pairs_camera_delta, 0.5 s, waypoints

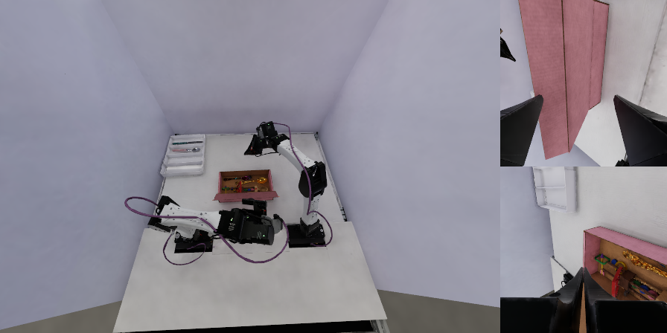R -24 -82 927, -74 8 67, 65 36 67, 0. L 11 186 696, 39 -17 90, 5 98 17, 87. Camera 957, 1 -54 -84

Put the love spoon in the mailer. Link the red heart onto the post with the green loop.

R: position x=+1 y=-16 z=-1 rotation rx=+1.8 ry=+1.7 rz=+2.8 | L: position x=-3 y=+12 z=+25 rotation rx=+2.6 ry=-1.6 rz=+0.2 grip=+1
